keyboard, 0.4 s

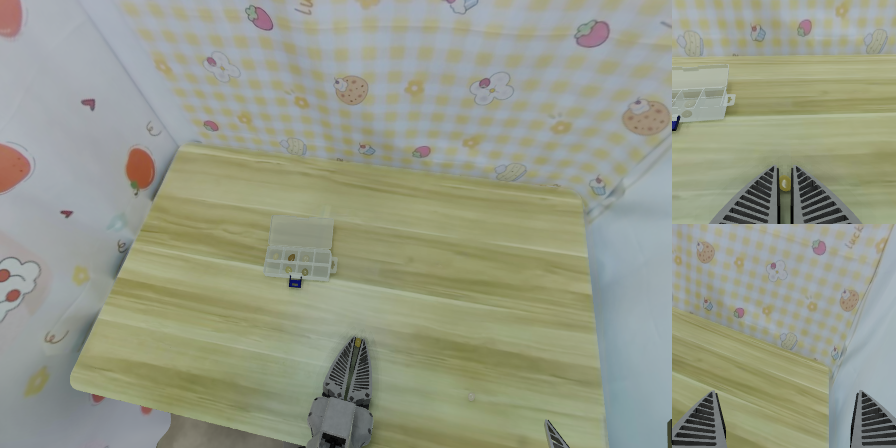R 297 504 -51, 6 33 94, 96 -28 4, 118. L -6 691 64, 21 47 86, 97 0 -24, 11. Camera 707, -6 91 42, 100 7 0

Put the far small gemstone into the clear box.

L> d1 r5 s2 k1 e1 x3
